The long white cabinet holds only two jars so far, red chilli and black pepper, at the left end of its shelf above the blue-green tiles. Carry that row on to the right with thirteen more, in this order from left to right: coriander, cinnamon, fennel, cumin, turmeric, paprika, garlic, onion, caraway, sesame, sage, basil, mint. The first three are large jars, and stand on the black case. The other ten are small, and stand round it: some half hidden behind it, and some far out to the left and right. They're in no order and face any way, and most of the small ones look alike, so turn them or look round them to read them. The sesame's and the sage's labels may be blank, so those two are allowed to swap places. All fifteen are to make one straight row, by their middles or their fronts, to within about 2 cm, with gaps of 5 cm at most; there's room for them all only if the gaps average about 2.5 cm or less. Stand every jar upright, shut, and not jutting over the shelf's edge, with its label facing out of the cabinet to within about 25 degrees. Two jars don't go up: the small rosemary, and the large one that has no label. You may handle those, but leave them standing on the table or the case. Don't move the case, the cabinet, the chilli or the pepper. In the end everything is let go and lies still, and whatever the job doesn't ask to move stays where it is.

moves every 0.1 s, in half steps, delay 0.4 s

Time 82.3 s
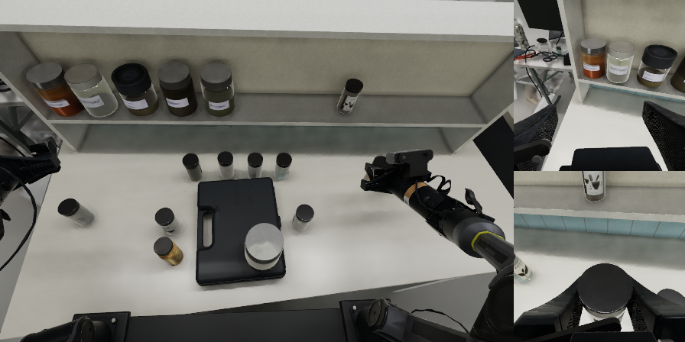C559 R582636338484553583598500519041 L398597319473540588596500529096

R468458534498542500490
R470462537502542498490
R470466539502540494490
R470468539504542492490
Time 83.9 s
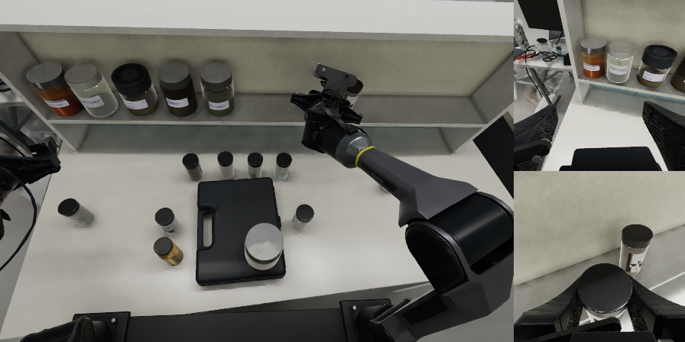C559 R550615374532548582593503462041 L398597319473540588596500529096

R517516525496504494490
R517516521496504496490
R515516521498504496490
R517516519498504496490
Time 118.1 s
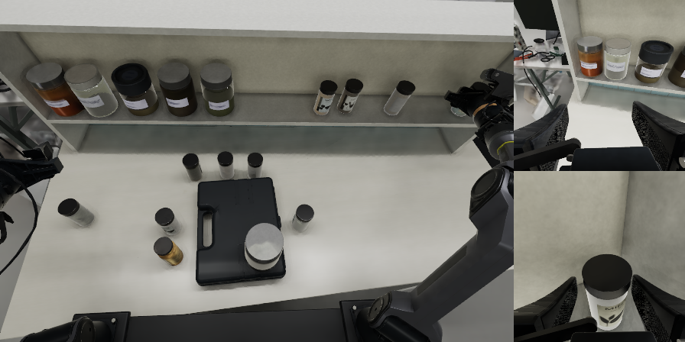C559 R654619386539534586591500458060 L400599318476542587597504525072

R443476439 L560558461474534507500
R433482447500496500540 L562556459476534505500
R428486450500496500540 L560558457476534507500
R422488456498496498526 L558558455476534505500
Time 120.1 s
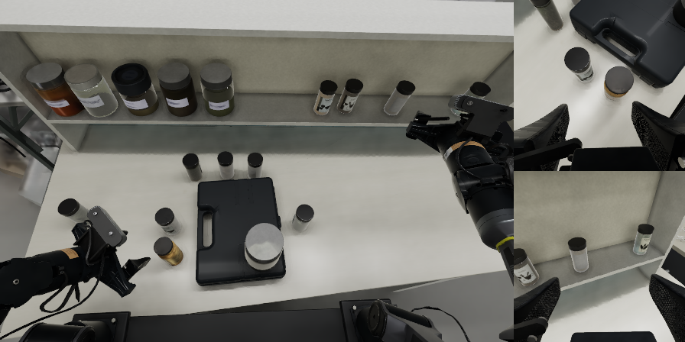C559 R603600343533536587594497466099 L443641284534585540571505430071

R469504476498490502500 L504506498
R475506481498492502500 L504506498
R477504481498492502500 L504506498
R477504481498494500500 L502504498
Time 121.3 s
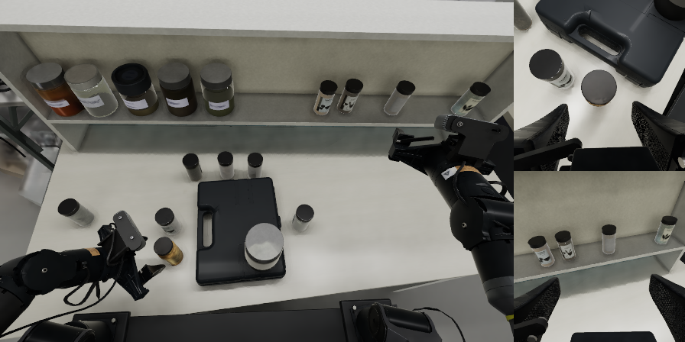C559 R586597329518540590598500480099 L449647283540586533564499423071

R500506498
R502506498
R502506498
R502504498
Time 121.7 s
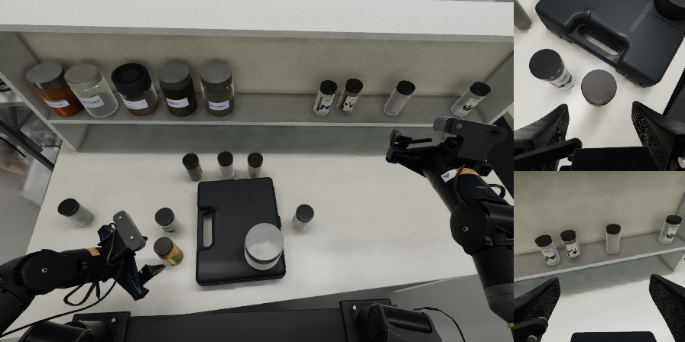C559 R585596328516540590598501482099 L449647283540586533564499423071

hold
hold
hold
hold
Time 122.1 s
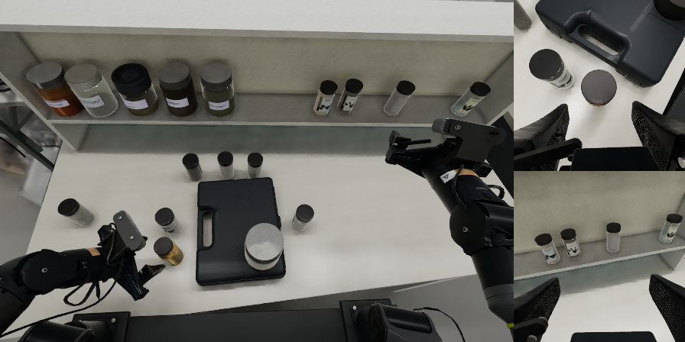C559 R584597328516540590598501482099 L449647283540586533564499423071

L508510506
L517520513500502498500
L523532521
L527536529
L523532527506496500500
L519528525506496502500
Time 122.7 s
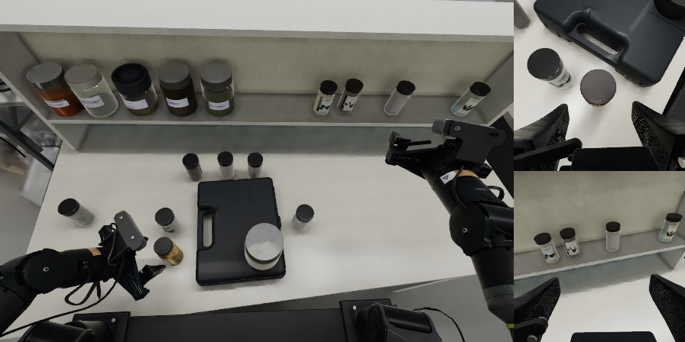C559 R585597328516540590598501482099 L449648283540586532564498423071

L513520521506496502500
L509516518504498504500
L505512512
L503508510
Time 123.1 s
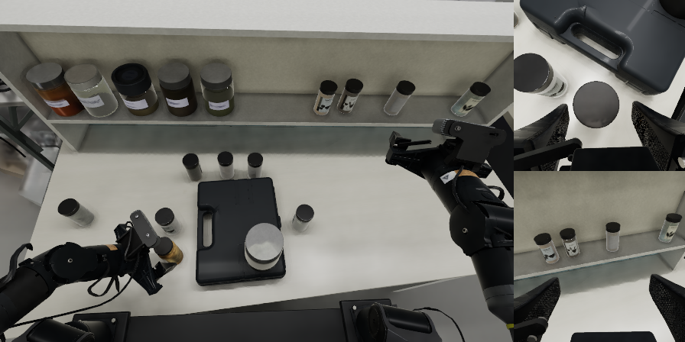C559 R585597328516540590598501482099 L453654286541586531563497423071

L503504510
L504504508
L502502506504498502460
L500502506504498502460
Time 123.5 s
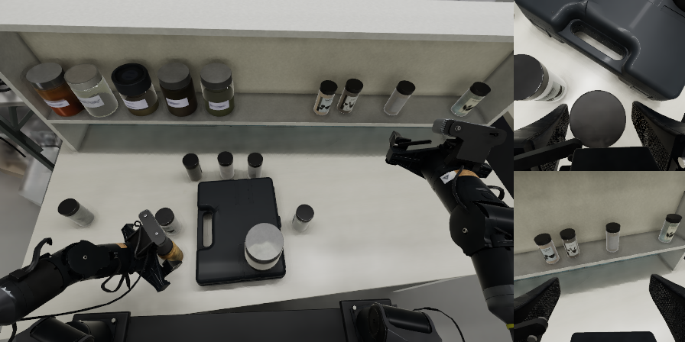C559 R585597328516540590598501482099 L455658288539587531564498424071

L500500506504498502460
L498500504502500502460
L498500504502500502460
L498500504502500502460
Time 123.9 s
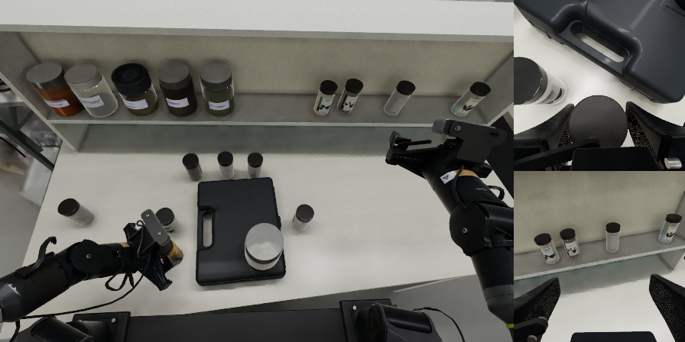C559 R585597328516540590598501482099 L455658288539586532564499424050

L498484504502500498490
L500468504502502496490
L502444502
L504424504
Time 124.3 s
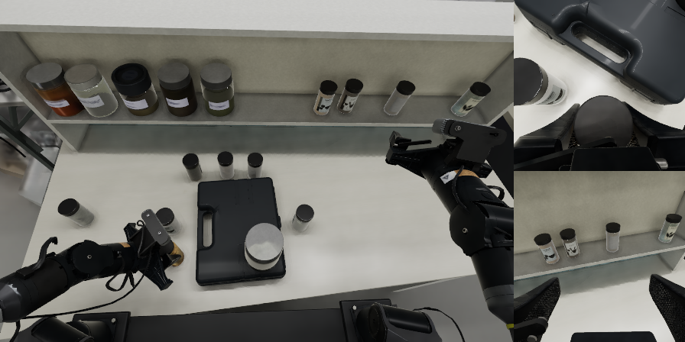C559 R585597328516540590598501482099 L456658289539586532565499424043

L504438506
L502462504
L502478506
L504480506
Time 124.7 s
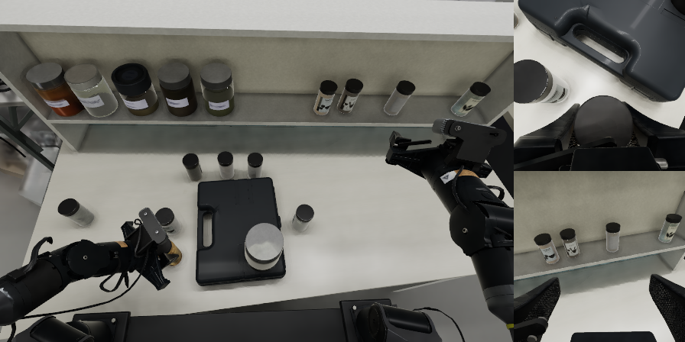C559 R585597328516540590598501482099 L455655288539587531564499423043

L504480508504498496490
L504480508504500496490
L504484508
L502490504
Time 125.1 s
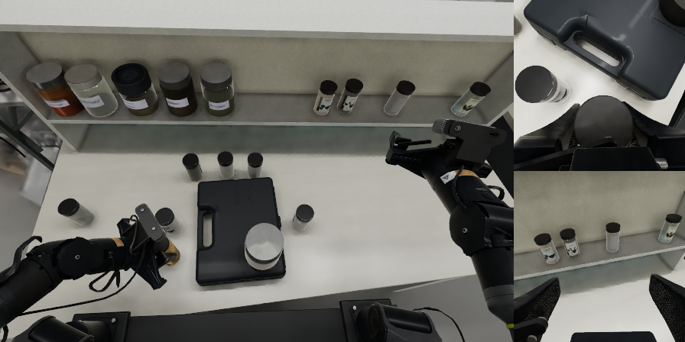C559 R585597328516540590598501482099 L455651288539587530563499423043

L502496502
hold
hold
hold
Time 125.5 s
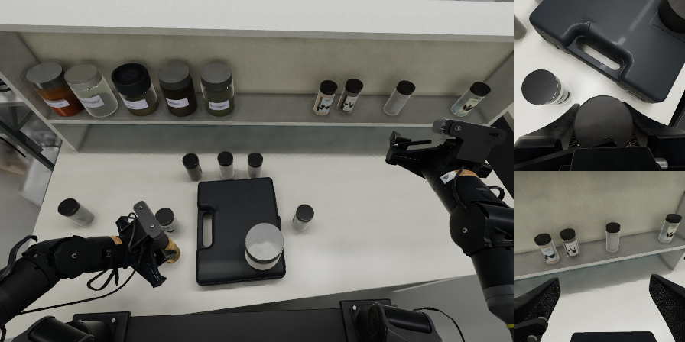C559 R585597328516540590598501482099 L455649289540586531564499423043

L480502505498490500490
L457502512494478502490
L437504519492466504490
L427508522490460503490
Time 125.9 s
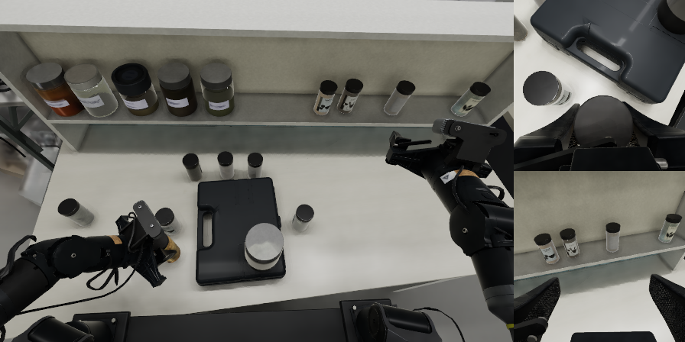C559 R585597328516540590598501482099 L455649289540586532564499423043

L422510528492454504490
L424512532492452504490
L432518537496452502490
L436524545498450502490
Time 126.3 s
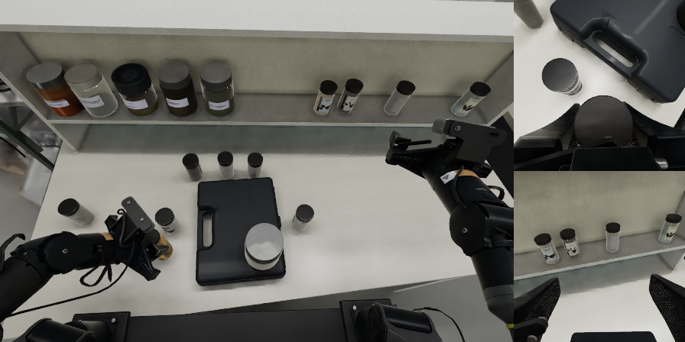C559 R585597328516540590598501482099 L450649291537587534571497430043

L447518555504450502490
L455512564504450502490
L470500569506456500490
L484490571506462498490
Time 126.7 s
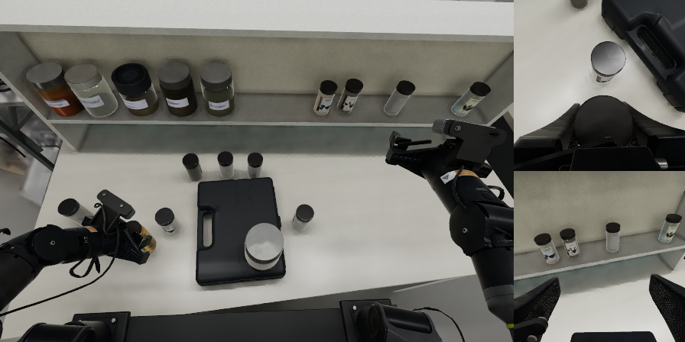C559 R585597328516540590598501482099 L438650296525589539588496453043

L496484574508468496490
L500480574506472496490
L504480578506474498490
L508480583506474498490
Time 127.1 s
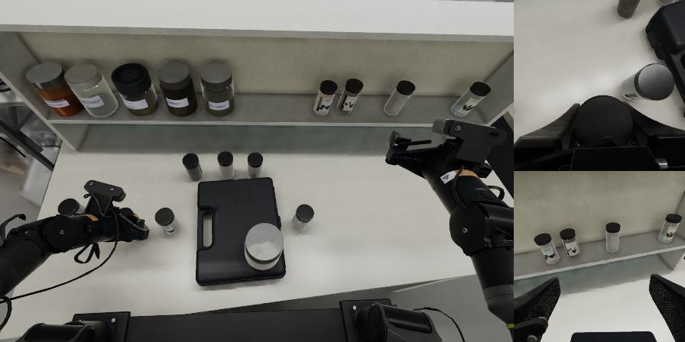C559 R585597328516540590598501482099 L431652305513588545597496478043

L510484587504476500490
L510486587504478500490
L512488585500480502490
L514492581498480504490
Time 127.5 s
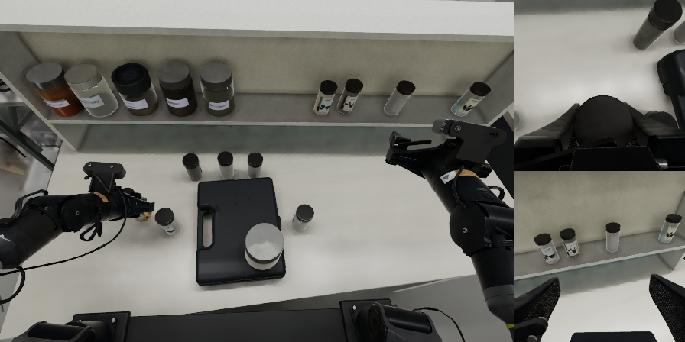C559 R585597328516540590598501482099 L431649315508587548600495492043

L512502577498482508490
L508514573497482510490
L503534554500486508490
L500546536500490508490
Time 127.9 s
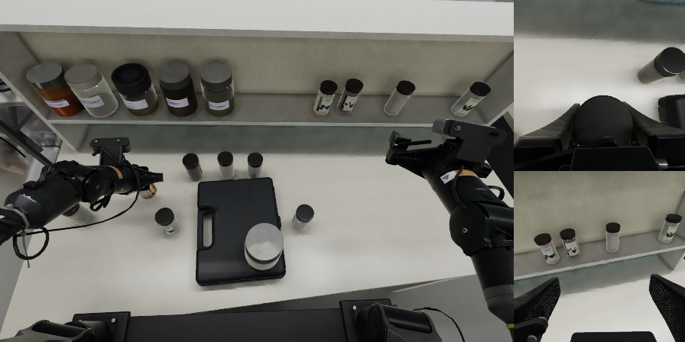C559 R585597328516540590598501482099 L432645332500586551600495507043

L501546520502496506490
L505540516
L509532512
L510532505
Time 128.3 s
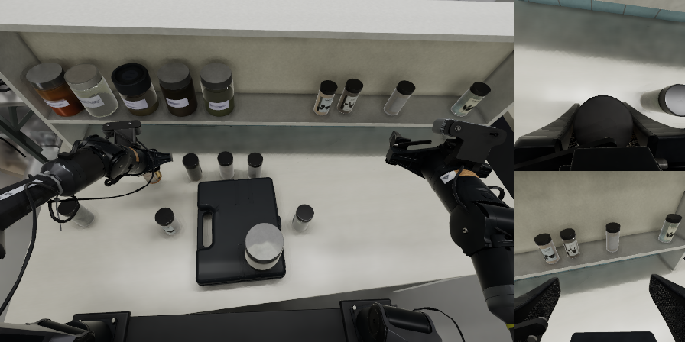C559 R585597328516540590598501482099 L433647342491587549598500518043

L510530501500504500490
L510528501
L510528501
L508528500
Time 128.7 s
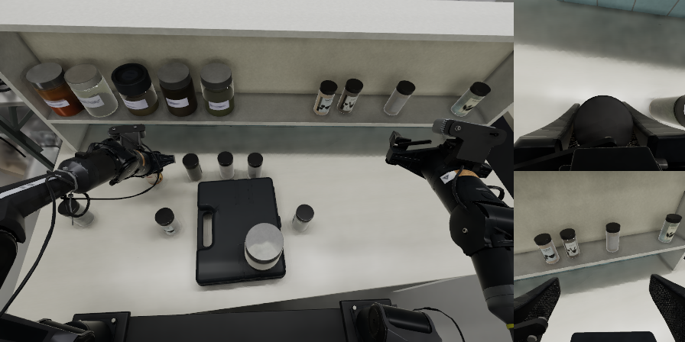C559 R585597328516540590598501482099 L432653345488586549598502520043

L508526498
L508520498
L508514498
L508512498
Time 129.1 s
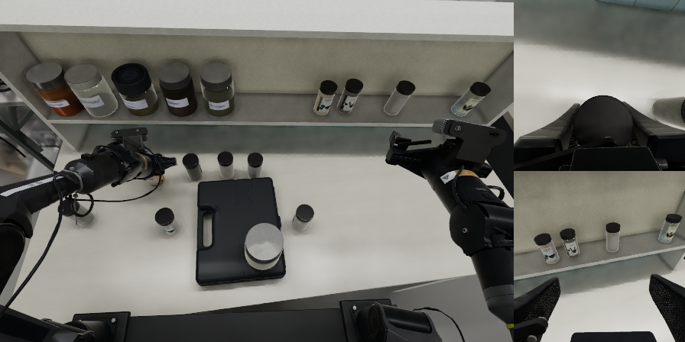C559 R585597328516540590598501482099 L432656345488586549598502521043

L510510499
L508510498
L508508496
L504506498
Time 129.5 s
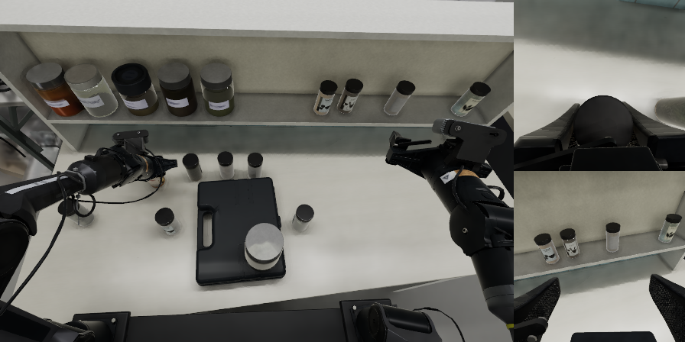C559 R585597328516540590598501482099 L432658345488586549598502520043

L502504498
L502504498
L500504496
L500504498
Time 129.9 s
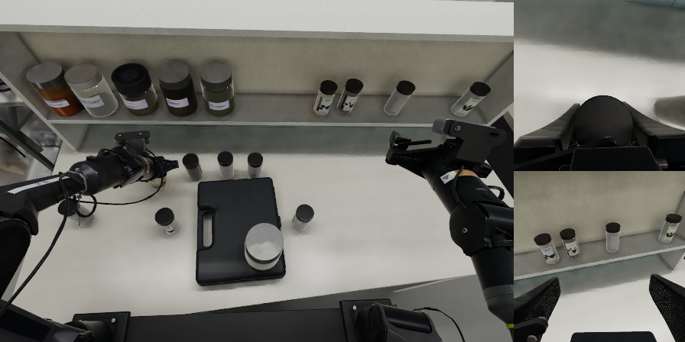C559 R585597328516540590598501482099 L433658345489586550598502519043

L500504498
L500504498
L500504498
L500504498
L500504498
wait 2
L500502498498500500518
L500502498498500498518
L500502498498500500516
hold
L498494502
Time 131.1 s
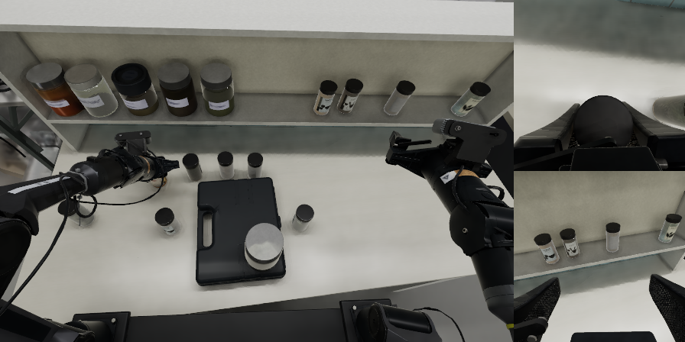C559 R585597328516540590598501482099 L433658345489586550598502519044

L496496502
L496496502
L499476488
L501458476502500502500
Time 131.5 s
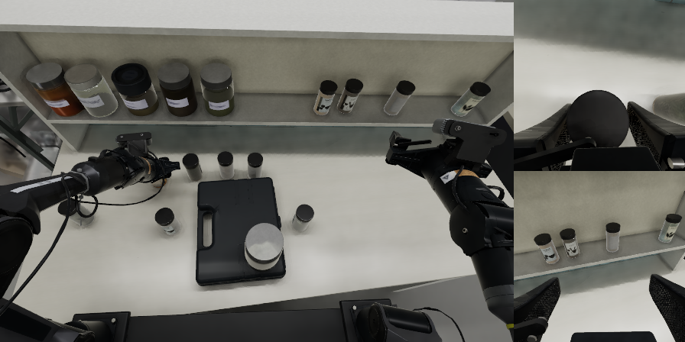C559 R585597328516540590598501482099 L433659344490586549598501519060

L504434458
L509422444
L506426452502500498500
L502436464506500496500
L494452496514504497500
L489462517520506497500
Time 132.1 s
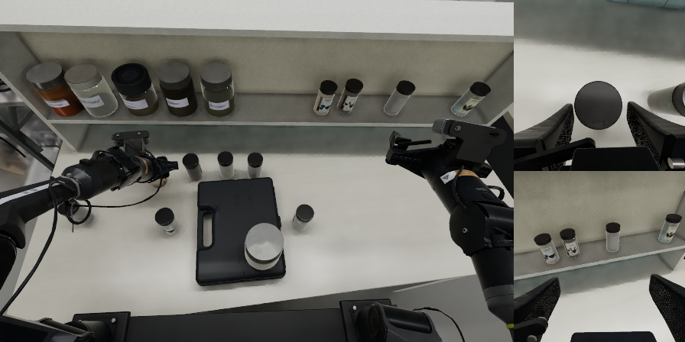C559 R585597328516540590598501482099 L434654342489586550598502518060

L484472547530512498510
L480474571538518498510
L476480581538524498505
L472492581534526500500
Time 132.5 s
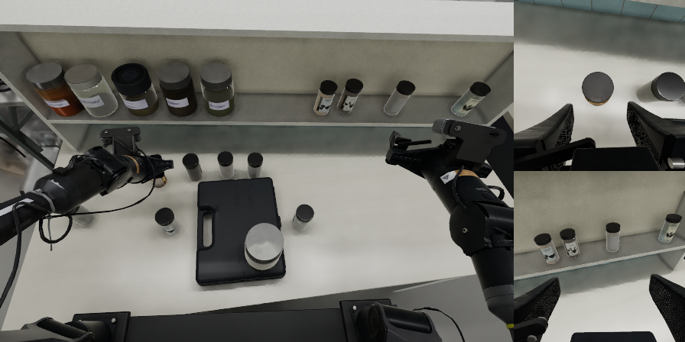C559 R585597328516540590598501482099 L435643337491584554598499517060

L458500570528528505500
L449504561525528511500
L442502543523530515500
L439500527521530517500
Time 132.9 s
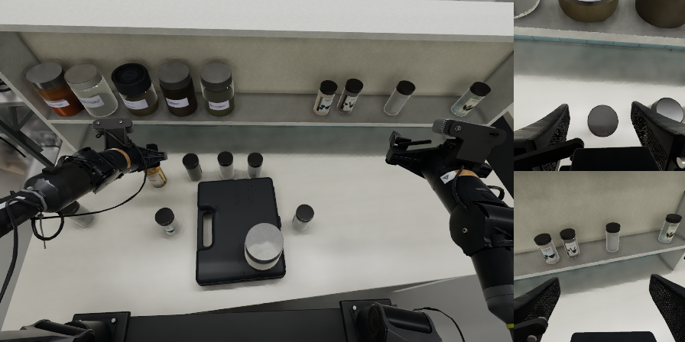C559 R585597328516540590598501482099 L431640347498573569600496507070

L446498499519532511500
L455500478520536509500
L470508452518542505500
L485512435518546503500
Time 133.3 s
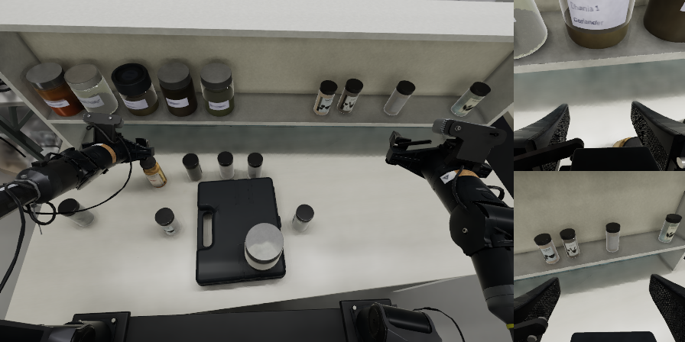C559 R585597328516540590598501482099 L423641356504564577600501494070

L504518426514548497500
L518522423512550495500
L534526430508550490500
L541528436505548490500
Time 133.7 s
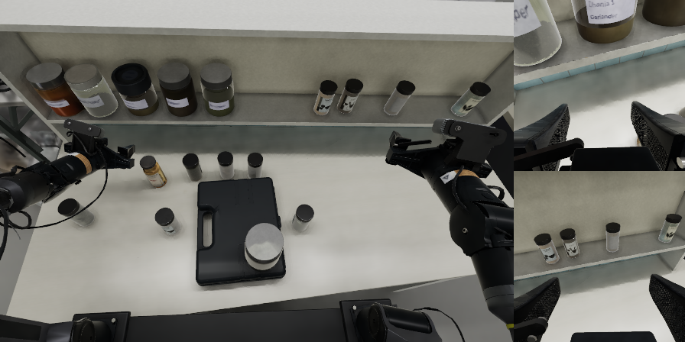C559 R585597328516540590598501482099 L414642353517556581596508474070

L534520456501534490500
L536516466499528490500
L535516474499524490500
L531516478499522490500
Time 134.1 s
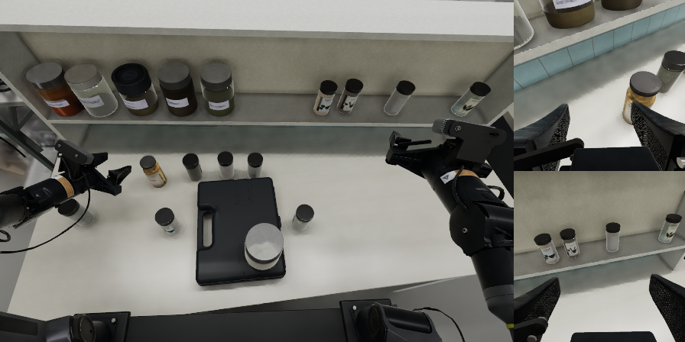C559 R585597328516540590598501482099 L415645342537551578588508453070

L527514489500516492500
L522510499500510494500
L518506507502508496500
L518504509502506496500
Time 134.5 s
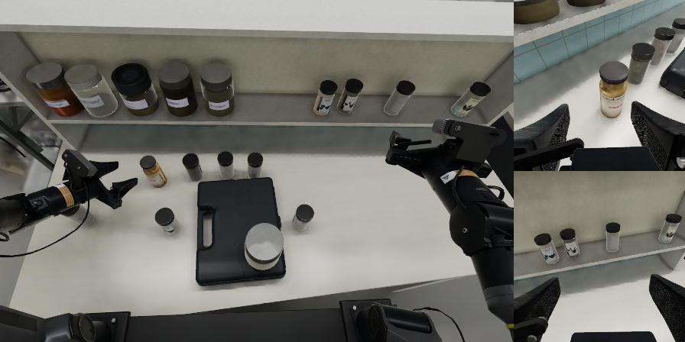C559 R585597328516540590598501482099 L421649336554548569578504437070

L517502511502506496500
L519502511502504494500
L517502511502504494500
L512498509
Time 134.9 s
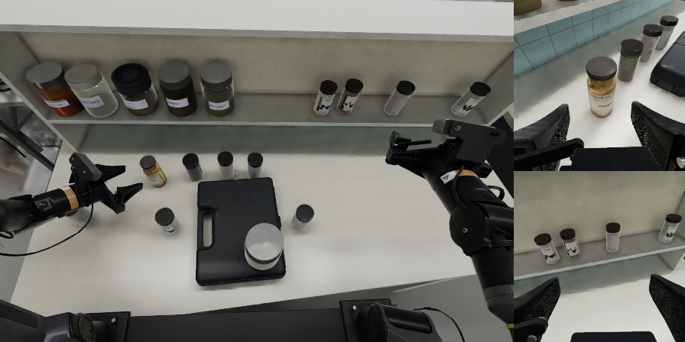C559 R585597328516540590598501482099 L424651335558548565574502433070

L506496508
L504494506
L504494504
L504494504
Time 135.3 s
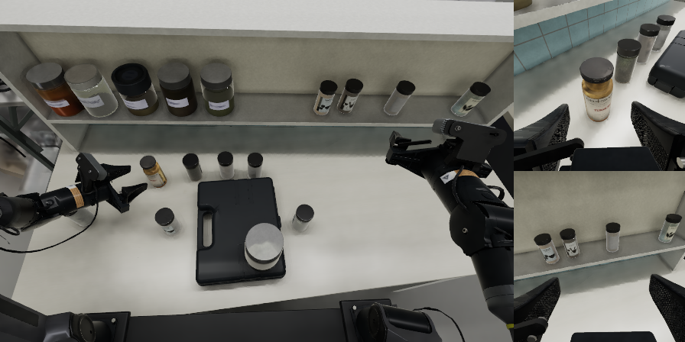C559 R585597328516540590598501482099 L427653336561548564572501431070

L504494504
L504494504
L502496502
hold
